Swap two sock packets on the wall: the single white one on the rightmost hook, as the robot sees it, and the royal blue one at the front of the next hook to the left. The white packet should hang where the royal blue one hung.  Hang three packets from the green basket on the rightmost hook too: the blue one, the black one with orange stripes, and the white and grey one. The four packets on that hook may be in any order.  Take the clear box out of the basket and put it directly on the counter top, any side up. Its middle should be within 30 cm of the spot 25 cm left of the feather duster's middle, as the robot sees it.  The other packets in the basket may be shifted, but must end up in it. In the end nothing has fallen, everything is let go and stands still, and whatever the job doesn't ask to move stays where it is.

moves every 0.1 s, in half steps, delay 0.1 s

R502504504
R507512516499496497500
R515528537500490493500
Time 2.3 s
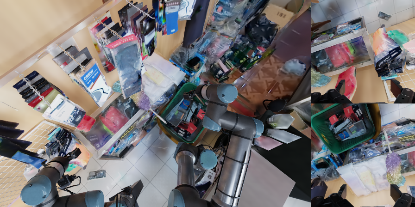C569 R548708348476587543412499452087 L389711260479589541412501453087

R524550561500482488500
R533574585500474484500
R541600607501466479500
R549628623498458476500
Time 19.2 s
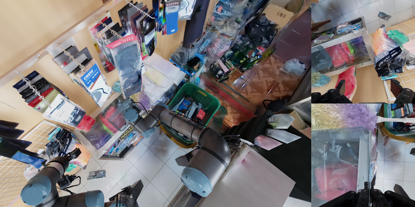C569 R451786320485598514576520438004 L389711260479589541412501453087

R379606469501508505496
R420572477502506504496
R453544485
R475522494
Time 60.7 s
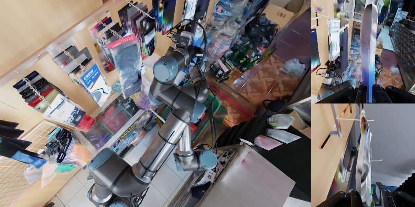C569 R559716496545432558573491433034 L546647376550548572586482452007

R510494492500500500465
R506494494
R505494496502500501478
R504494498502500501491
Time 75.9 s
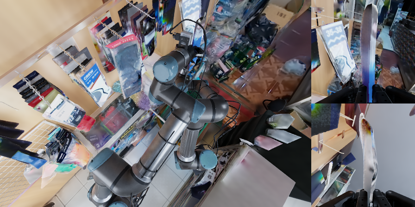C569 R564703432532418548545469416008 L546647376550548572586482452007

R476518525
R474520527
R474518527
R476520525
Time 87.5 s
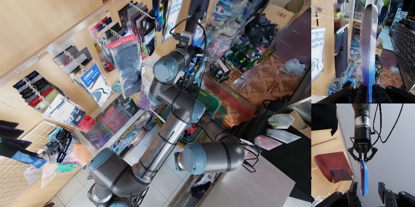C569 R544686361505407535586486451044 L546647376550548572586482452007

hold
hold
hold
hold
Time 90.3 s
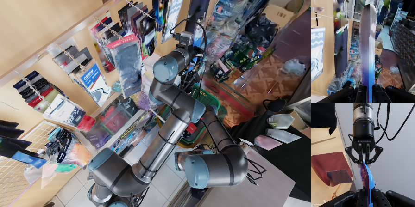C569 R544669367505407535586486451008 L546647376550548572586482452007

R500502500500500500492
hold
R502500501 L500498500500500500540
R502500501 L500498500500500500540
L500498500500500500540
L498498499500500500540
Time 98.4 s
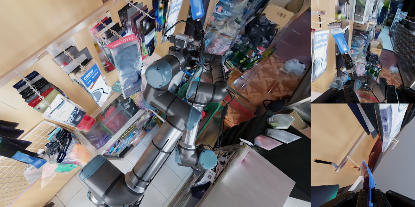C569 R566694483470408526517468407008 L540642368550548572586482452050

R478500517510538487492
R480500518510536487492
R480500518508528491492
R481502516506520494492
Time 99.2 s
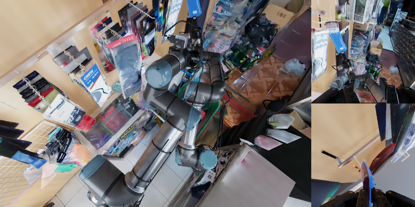C569 R561694488469409528490474404008 L540642368550548572586482452050

R488500509
R490500508
R491500506
R491500506
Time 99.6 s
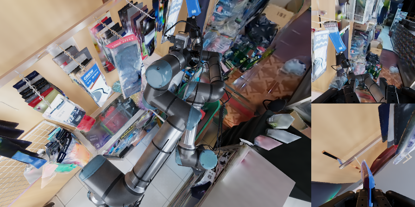C569 R559694489469409528489474404008 L540642368550548572586482452050

R491500506
R491500506
R491500506
R491502506
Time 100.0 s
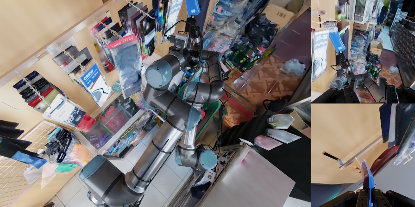C569 R558693490469409528489474404008 L540642368550548572586482452050

R492502505
R492502505
R492500505
R491500506
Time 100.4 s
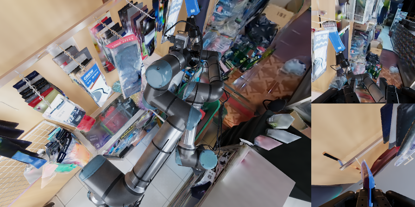C569 R557694490469409528489474404008 L540642368550548572586482452050

R491500506
R493500508
R494500506
R495500504
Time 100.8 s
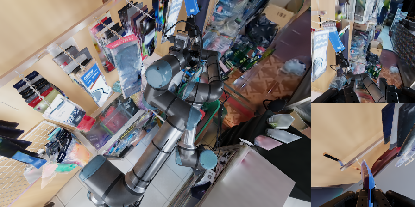C569 R557694491469409528489474404008 L540642368550548572586482452050

R496500502
hold
hold
hold
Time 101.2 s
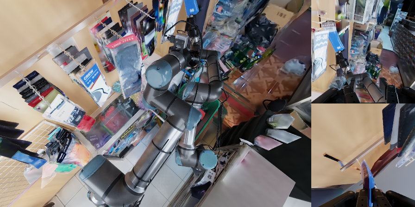C569 R556694491469409528489474404008 L540642368550548572586482452050

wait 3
R500500500501500498523
R500500500501500498523
R500500500501500498523
R500500500502502501523
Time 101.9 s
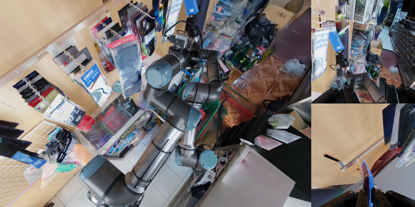C569 R556694491469409528489474404008 L540642368550548572586482452050

R503500499502502501514
R503500499
hold
hold
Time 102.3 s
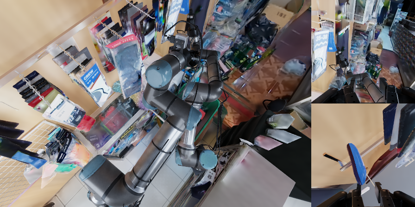C569 R556694491469409527488475404031 L540642368550548572586482452050

R508530495
R520584482
R527612474
R525602478
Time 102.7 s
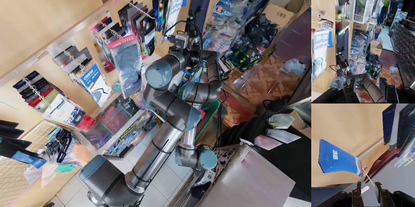C569 R557697491470409527488476404031 L540642368550548572586482452050

R519574484
R511544490
R505522496
R501512498
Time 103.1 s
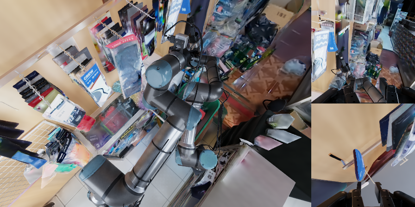C569 R559707488470409527488475404031 L540642368550548572586482452050

R500506500
hold
hold
hold
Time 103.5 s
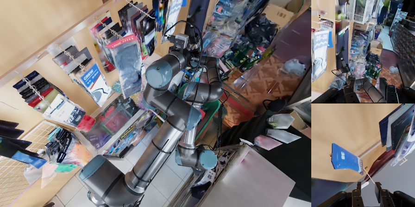C569 R560708488470409527488475404031 L540642368550548572586482452050

R499496502
R499496502
R500496500
hold
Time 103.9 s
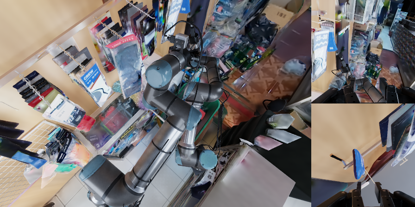C569 R560708488470409528488475404031 L540642368550548572586482452050

hold
hold
hold
hold
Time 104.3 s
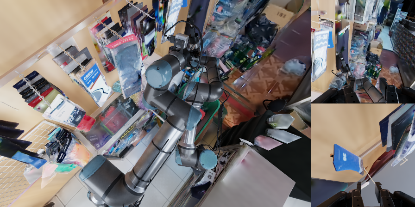C569 R560708488470409528488475404031 L540642368550548572586482452050

hold
hold
hold
L502502504499500497500
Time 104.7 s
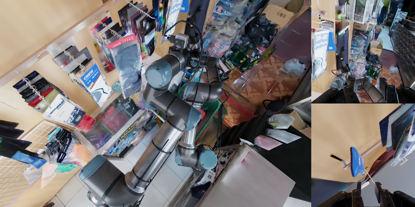C569 R560708488470409528488475404031 L540642368550548572586482452050

L508508517499500490500
L517520534500498481500
L525538555499498471500
L532556575499498460500
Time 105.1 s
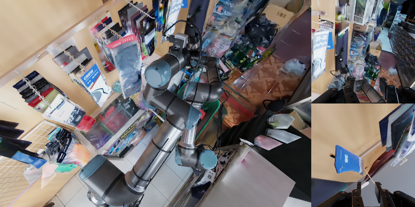C569 R560708488470409527488475404031 L541642369552546572585479452050

L533570588498498450500
L531582596498500442500
L524592596497502440500
L513600590498504438500
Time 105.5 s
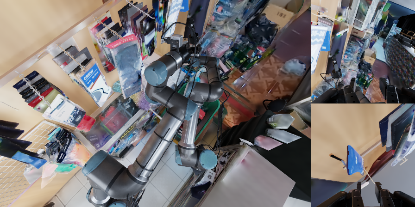C569 R560708488470409527488475404031 L545649379559535572580463453050

L502606581498506438500
L494606569498508442500
L486604554499508448500
L482596541499508455500
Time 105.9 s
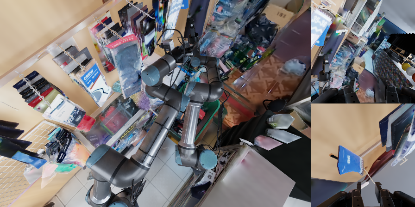C569 R560708488470409527488475404031 L545660389568519571567443451050

L481584528499508462500
L484566518499506474500
L489546510499506483500
L494530506499504490500
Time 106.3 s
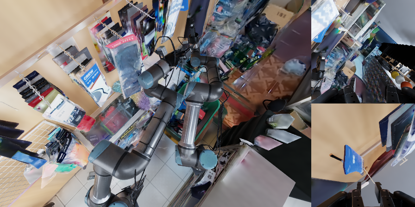C569 R560708488470409527488475404031 L543669393572508569555433450050

L498520503
L501514503
L501510503
L501510503
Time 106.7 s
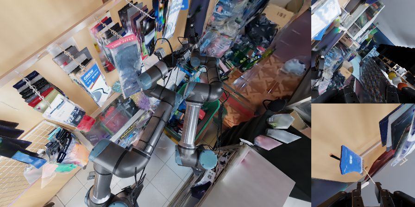C569 R560708488470409527488475404031 L543671393573505568552432449050

L501508503
L501506503
hold
hold
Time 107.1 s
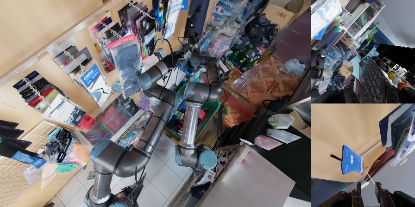C569 R560708488470409527488475404031 L543672393574505567552431449050

hold
hold
hold
hold
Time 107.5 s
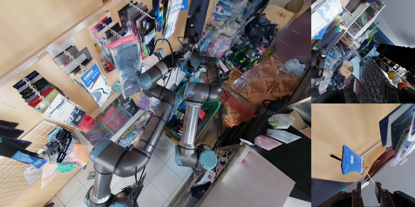C569 R560708488470409527488475404031 L543673393574505567552431449050

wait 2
R500504500499498497500
R502512497497498493500
R505526491496496488500
R512544484493494481500
R516560474489492472500
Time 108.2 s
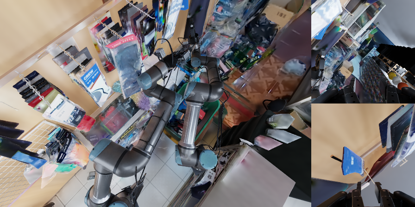C569 R560710488467410528488474404031 L543673393574506568552431449050

R521582466484488465500
R524606456479486457500
R530628446473486451500
R536652433468486445500
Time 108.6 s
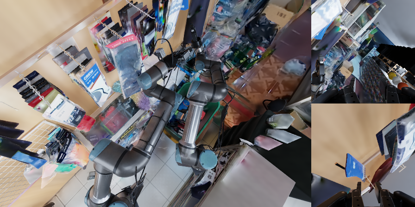C569 R562719484454417532489470405031 L543673393574506568552431449050

R542674420463486442500
R545696406455486440500
R551716393447488437500
R556732377440490438500
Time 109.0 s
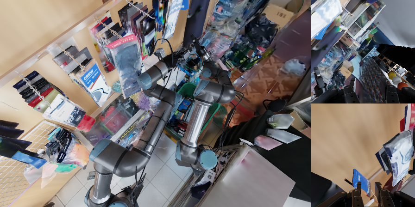C569 R566739476434436539486459410031 L543673393574506568552431449050

R546680401452494452500
R549688389449496453500
R555696374443498451500
R561718352435502449500
